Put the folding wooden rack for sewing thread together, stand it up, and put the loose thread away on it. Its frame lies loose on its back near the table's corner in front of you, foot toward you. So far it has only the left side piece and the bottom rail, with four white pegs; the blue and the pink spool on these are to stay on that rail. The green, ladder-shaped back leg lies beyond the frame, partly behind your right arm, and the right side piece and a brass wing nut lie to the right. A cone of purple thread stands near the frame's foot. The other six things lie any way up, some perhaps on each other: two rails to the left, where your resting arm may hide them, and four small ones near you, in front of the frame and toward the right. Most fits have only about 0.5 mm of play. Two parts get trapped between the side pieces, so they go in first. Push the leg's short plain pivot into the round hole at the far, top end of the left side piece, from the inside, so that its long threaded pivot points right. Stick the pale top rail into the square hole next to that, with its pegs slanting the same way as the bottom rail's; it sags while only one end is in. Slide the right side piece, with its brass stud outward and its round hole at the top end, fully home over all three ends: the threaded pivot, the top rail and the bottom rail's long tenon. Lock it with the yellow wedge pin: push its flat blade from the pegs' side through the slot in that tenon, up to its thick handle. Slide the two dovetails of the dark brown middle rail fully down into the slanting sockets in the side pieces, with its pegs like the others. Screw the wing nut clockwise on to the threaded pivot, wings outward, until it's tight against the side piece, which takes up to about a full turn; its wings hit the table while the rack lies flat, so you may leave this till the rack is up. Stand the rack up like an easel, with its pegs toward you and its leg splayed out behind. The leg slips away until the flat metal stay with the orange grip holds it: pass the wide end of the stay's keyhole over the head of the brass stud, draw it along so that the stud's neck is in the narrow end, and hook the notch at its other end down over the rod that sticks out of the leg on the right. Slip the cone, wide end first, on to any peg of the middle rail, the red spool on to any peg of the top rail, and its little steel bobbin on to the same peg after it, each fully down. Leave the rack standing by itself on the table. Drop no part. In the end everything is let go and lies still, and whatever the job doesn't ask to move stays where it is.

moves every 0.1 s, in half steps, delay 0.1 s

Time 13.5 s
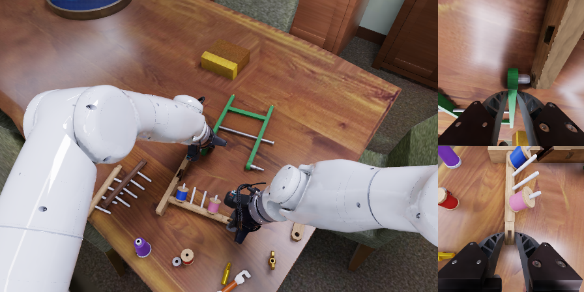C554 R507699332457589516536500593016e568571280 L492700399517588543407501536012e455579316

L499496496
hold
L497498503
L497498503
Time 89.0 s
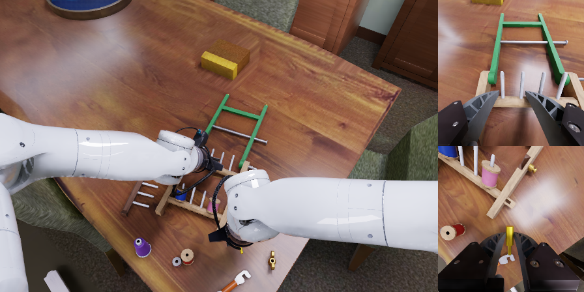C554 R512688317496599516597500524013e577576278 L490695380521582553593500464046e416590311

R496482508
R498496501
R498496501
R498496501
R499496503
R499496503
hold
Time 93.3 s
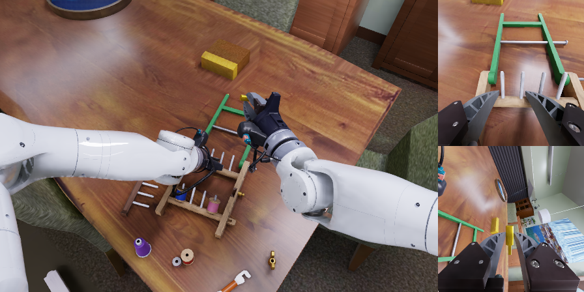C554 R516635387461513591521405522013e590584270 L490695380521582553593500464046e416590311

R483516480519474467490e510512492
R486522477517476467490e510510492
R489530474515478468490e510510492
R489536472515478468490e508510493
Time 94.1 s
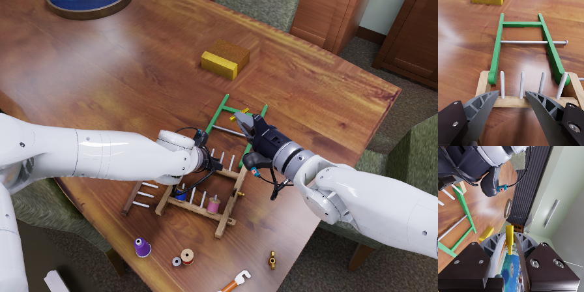C554 R510644377438515577470405495013e594587267 L490695380521582553593500464046e416590311

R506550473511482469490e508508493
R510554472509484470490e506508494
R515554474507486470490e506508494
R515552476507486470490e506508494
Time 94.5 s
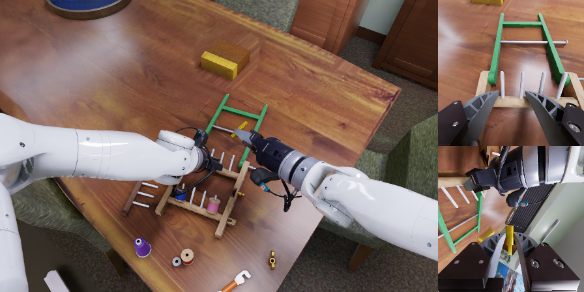C554 R511652372433523571453413484013e595588266 L490695380521582553593500464046e416590311

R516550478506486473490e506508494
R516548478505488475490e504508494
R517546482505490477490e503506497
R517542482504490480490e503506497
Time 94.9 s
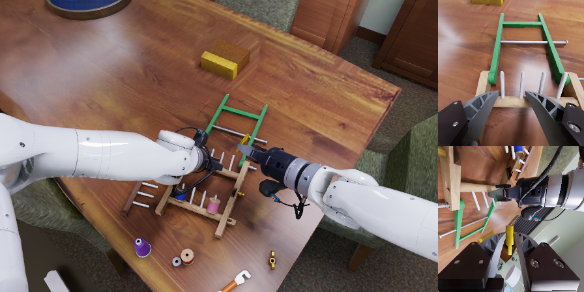C554 R514661367432533565438426473013e596590265 L490695380521582553593500464046e416590311

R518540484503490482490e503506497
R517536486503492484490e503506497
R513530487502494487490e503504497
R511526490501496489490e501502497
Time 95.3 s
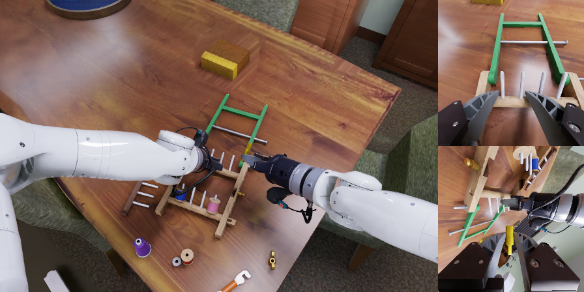C554 R517668365432539562432435466013e597590264 L490695380521582553593500464046e416590311

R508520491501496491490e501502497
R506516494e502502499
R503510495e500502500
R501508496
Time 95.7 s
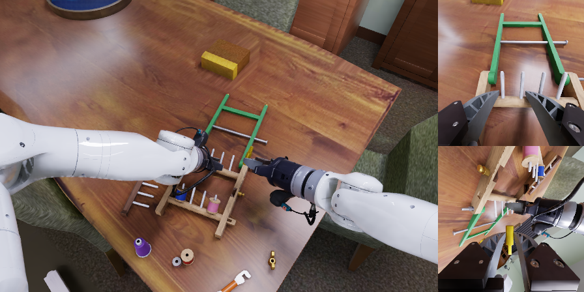C554 R518670364433541561430439464013e597591264 L490695380521582553593500464046e416590311

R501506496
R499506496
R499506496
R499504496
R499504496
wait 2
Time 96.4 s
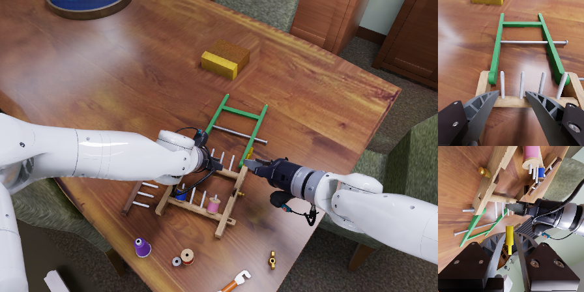C554 R518671363433542561429439464013e597591264 L490695380521582553593500464046e416590311

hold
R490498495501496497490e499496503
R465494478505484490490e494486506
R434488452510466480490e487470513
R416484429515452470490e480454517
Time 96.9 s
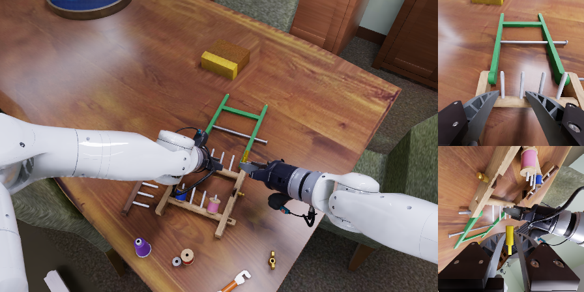C554 R514671360430544556429444456013e596589265 L490695380521582553593500464046e416590311

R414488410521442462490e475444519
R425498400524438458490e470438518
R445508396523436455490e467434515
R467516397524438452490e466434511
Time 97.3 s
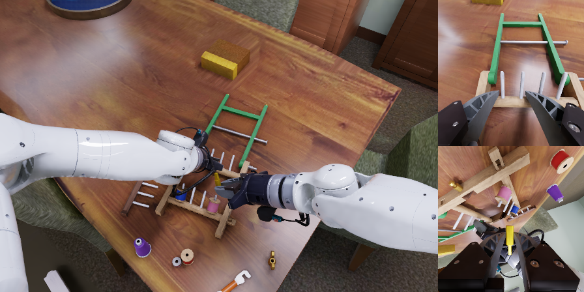C554 R498671341426558533443472423013e591578268 L490695380521582553593500464046e416590311

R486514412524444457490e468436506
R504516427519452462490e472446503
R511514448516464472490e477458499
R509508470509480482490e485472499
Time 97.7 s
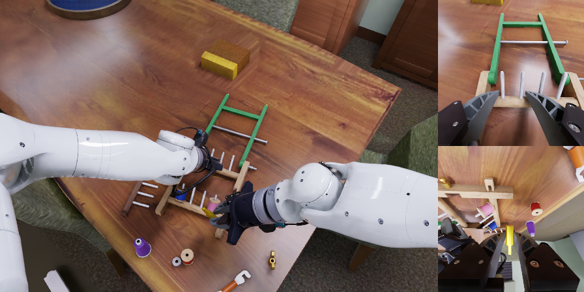C554 R496675324436575517473499404013e586567269 L490695380521582553593500464046e416590311

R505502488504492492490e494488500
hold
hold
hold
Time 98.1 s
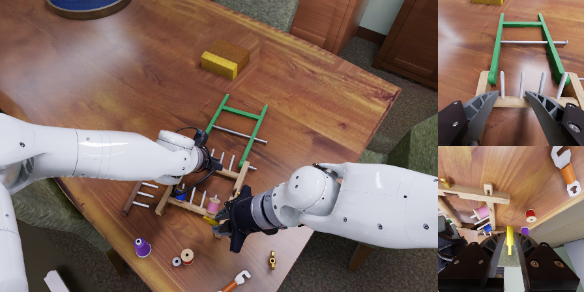C554 R497675321439578515479503402013e584565269 L490695380521582553593500464046e416590311

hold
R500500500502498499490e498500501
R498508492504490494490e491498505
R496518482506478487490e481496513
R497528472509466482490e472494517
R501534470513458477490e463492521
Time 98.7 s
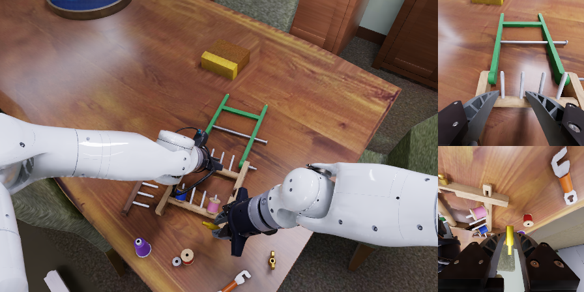C554 R497678319443581512490508401013e581564271 L490695380521582553593500464046e416590311

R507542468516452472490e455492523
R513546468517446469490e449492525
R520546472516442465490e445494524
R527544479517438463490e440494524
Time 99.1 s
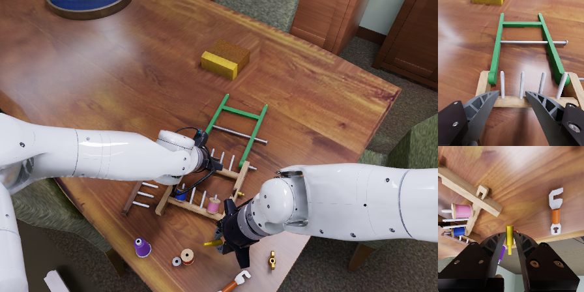C554 R499687312458591504529517406013e572562275 L490695380521582553593500464046e416590311

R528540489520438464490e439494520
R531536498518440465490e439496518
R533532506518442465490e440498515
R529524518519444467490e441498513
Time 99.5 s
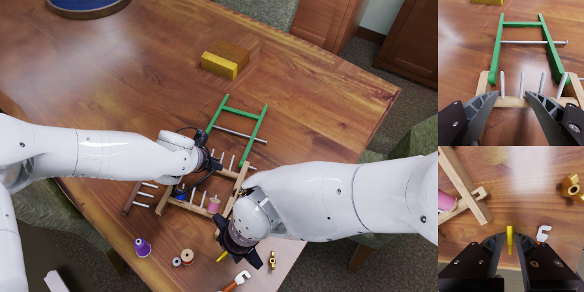C554 R505694310480598503567516427013e562561279 L490695380521582553593500464046e416590311

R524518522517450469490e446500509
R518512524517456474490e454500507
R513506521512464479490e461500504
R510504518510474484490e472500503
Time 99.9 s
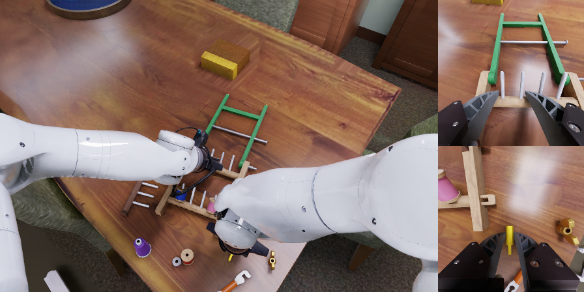C554 R510698314499599512591506459013e551561281 L490695380521582553593500464046e416590311

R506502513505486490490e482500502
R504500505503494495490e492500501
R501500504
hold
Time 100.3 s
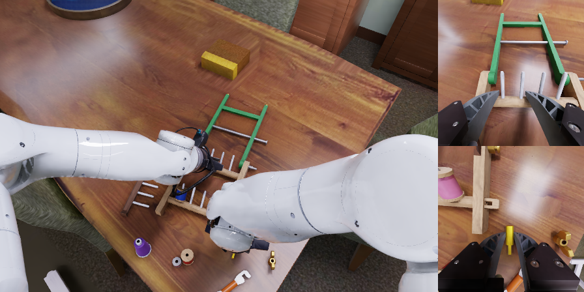C554 R511699317505598517596500471013e547561281 L490695380521582553593500464046e416590311

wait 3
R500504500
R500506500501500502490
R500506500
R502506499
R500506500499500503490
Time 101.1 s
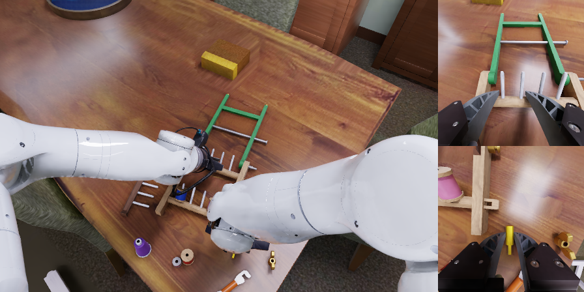C554 R512700317504598517596501471013e547562281 L490695380521582553593500464046e416590311

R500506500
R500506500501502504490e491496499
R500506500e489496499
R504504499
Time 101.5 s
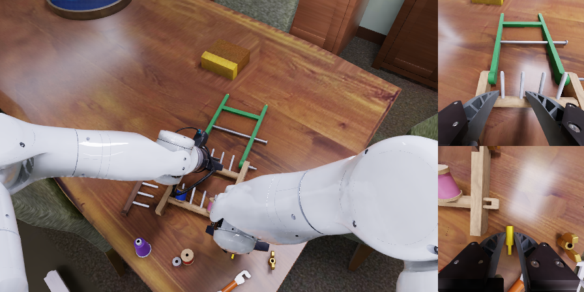C554 R511701317502598517596503471013e547562282 L490695380521582553593500464046e416590311

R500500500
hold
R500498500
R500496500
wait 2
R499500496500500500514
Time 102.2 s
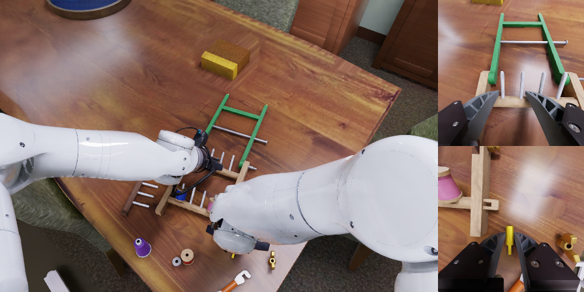C554 R511700317503598518596503471013e546562281 L490695380521582553593500464046e416590311

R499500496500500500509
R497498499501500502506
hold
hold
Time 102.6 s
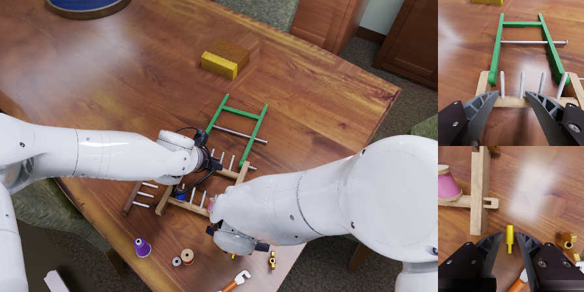C554 R511700317502598518596503471022e546562281 L490695380521582553593500464046e416590311

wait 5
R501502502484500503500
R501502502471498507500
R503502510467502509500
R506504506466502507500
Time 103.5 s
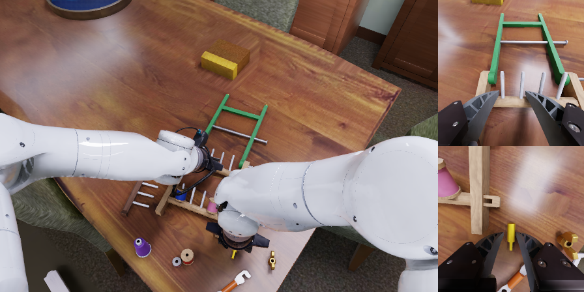C554 R511700316498600504596503472022e548564282 L490695380521582553593500464046e416590311

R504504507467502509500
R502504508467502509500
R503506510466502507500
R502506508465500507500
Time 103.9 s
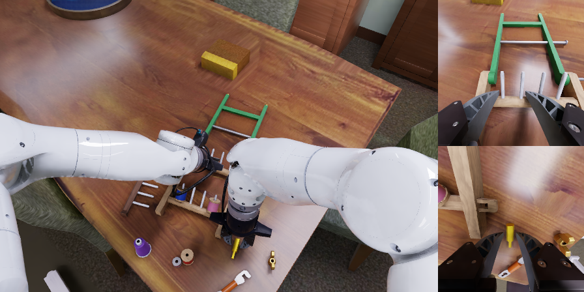C554 R511700316493597478596501471022e550574285 L490695380521582553593500464046e416590311

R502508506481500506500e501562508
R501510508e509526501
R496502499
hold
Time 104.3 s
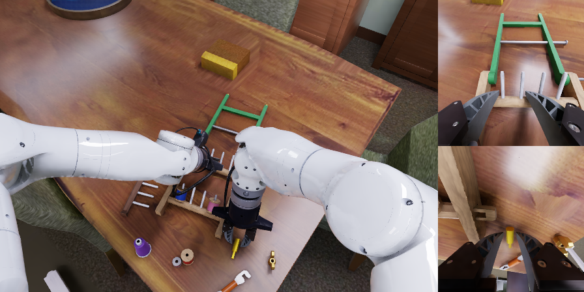C554 R511701317490594467596500471022e549584287 L490695380521582553593500464046e416590311

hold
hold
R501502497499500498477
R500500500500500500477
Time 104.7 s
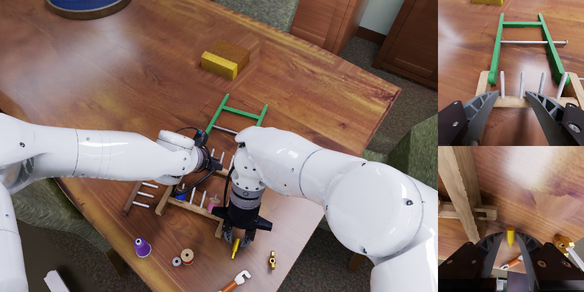C554 R511701317490594467596500471018e549584287 L490695380521582553593500464046e416590311

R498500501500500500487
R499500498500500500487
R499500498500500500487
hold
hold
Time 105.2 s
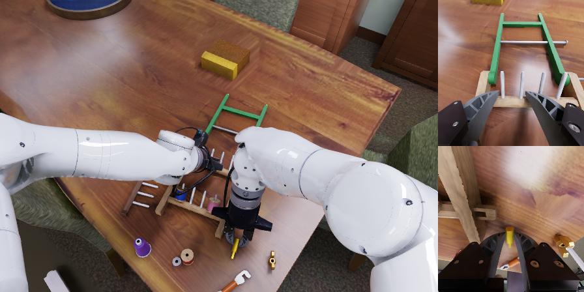C554 R511701317490594467596500471013e550583287 L490695380521582553593500464046e416590311

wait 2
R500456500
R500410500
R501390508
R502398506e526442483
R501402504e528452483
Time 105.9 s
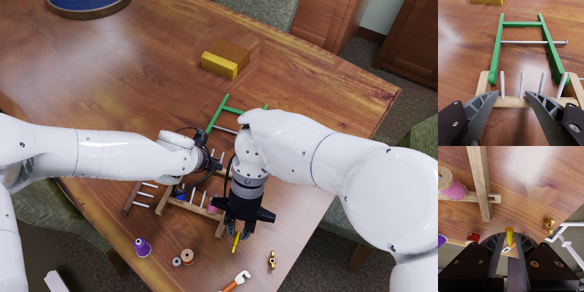C554 R511685317490594467596500471013e552573285 L490695380521582553593500464046e416590311

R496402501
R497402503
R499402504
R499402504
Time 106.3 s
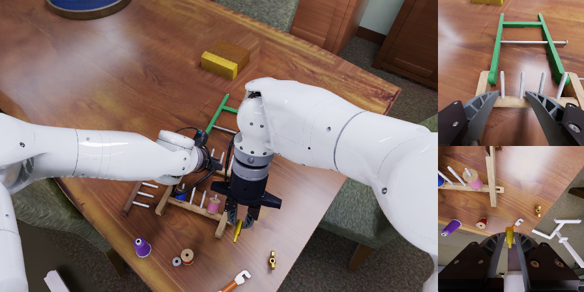C554 R511666316490594467596500471013e555563281 L490695380521582553593500464046e416590311

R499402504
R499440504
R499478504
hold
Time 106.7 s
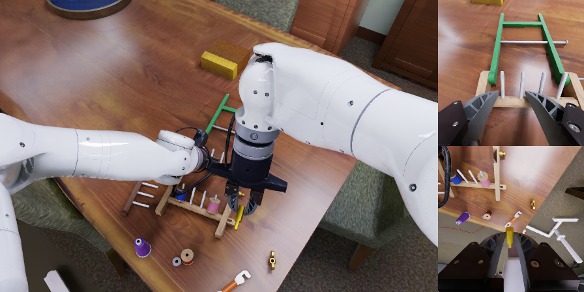C554 R511651317490594467596500471013e556556277 L490695380521582553593500464046e416590311

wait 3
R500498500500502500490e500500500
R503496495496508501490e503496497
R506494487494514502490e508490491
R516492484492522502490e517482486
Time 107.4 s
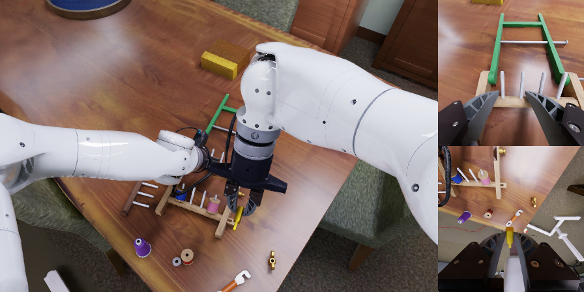C554 R511650316488593466595501468013e557555277 L490695380521582553593500464046e416590311

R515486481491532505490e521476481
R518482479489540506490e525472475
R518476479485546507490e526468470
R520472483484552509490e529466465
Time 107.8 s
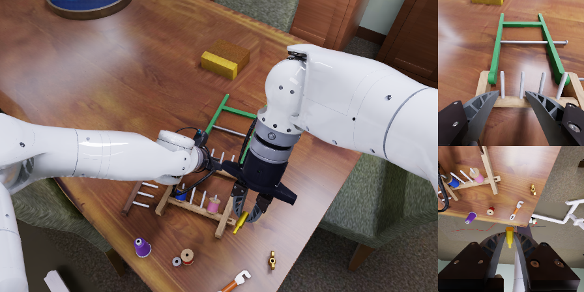C554 R512647312474589464584502446013e561550272 L490695380521582553593500464046e416590311

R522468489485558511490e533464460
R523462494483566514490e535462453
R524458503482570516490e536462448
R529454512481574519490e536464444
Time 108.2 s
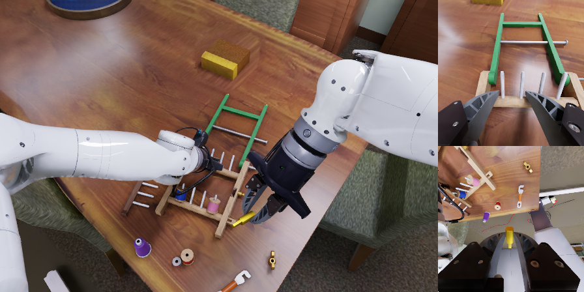C554 R514639310450581470553501415013e567543264 L490695380521582553593500464046e416590311

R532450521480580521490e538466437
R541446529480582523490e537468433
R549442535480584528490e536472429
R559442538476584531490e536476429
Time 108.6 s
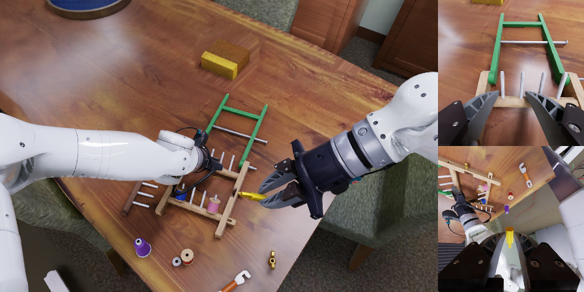C554 R519627316425567496498492400013e575537252 L490695380521582553593500464046e416590311

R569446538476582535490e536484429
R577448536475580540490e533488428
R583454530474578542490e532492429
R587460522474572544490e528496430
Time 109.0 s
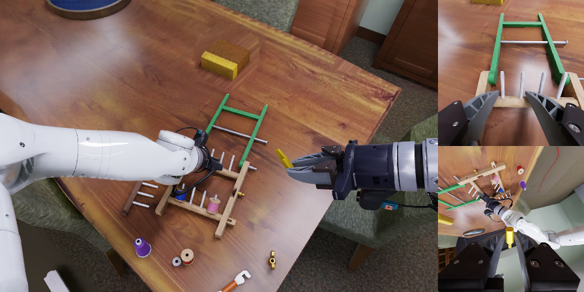C554 R533615325418547534448467421013e582534238 L490695380521582553593500464046e416590311

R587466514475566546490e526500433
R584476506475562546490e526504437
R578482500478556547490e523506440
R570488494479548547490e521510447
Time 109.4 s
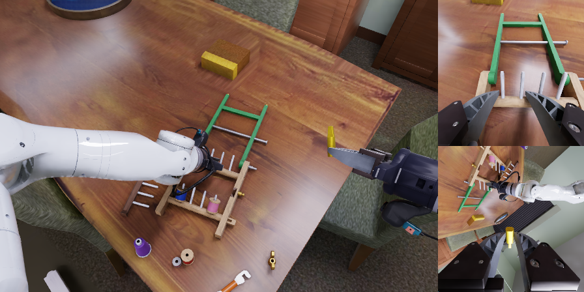C554 R550608328429529564436436458013e587534225 L490695380521582553593500464046e416590311

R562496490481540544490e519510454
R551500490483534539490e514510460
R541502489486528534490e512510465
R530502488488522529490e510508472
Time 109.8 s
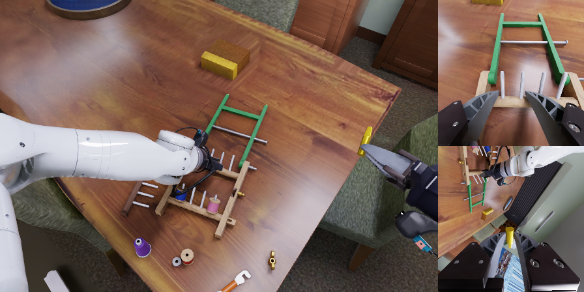C554 R562606327442519579451414484013e590536216 L490695380521582553593500464046e416590311

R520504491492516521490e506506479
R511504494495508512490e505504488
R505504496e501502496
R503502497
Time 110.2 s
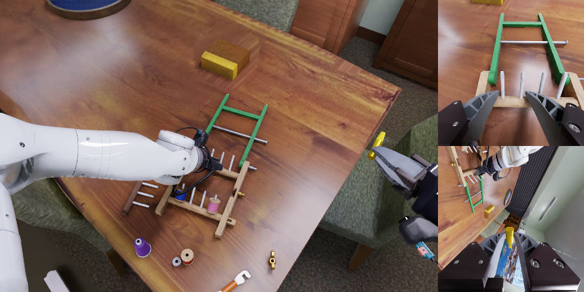C554 R565606326448515584461408492013e592537212 L490695380521582553593500464046e416590311

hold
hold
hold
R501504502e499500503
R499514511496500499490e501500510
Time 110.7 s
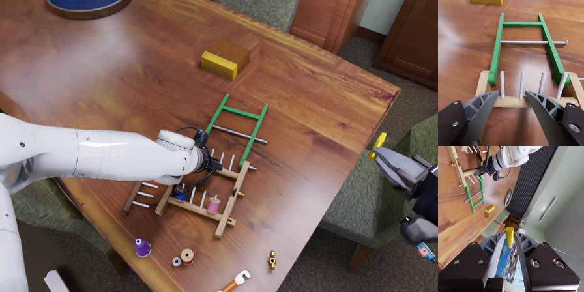C554 R565607326448515584461408493013e592537213 L490695380521582553593500464046e416590311

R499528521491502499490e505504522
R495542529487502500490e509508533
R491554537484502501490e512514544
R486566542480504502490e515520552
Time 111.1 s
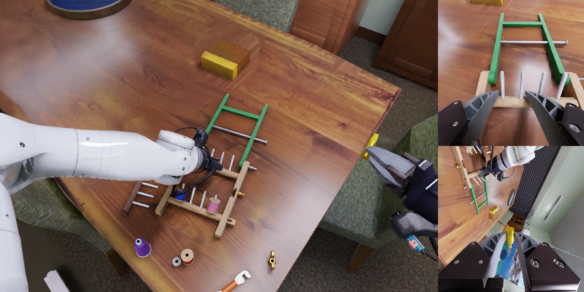C554 R565613330449521584461408500013e593538218 L490695380521582553593500464046e416590311

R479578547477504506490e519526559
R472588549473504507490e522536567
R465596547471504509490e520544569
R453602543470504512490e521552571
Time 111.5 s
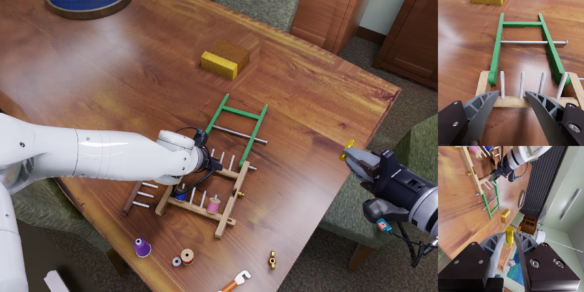C554 R562629340452534581465408518013e597544229 L490695380521582553593500464046e416590311

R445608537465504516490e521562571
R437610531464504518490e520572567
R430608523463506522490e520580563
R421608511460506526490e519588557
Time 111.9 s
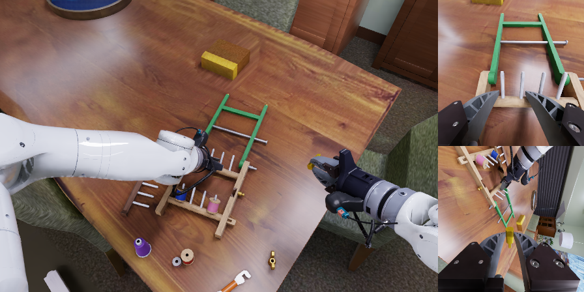C554 R551651347451548572476413542013e601556243 L490695380521582553593500464046e416590311

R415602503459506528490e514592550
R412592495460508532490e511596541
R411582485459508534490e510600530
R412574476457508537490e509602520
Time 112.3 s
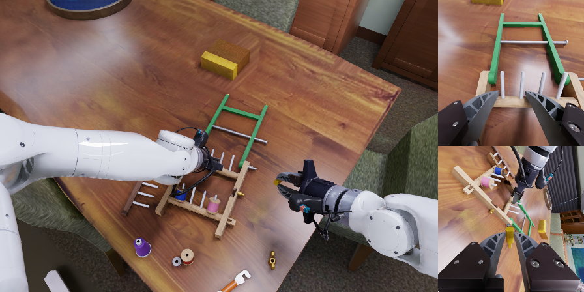C554 R535672347443558559496427568013e603574252 L490695380521582553593500464046e416590311

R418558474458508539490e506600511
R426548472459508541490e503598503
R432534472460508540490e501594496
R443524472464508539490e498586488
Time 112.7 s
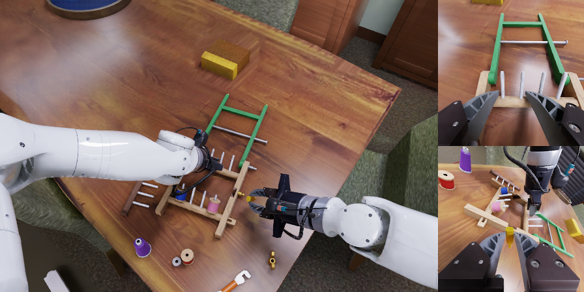C554 R518683340430556544517453587013e604594254 L490695380521582553593500464046e416590311

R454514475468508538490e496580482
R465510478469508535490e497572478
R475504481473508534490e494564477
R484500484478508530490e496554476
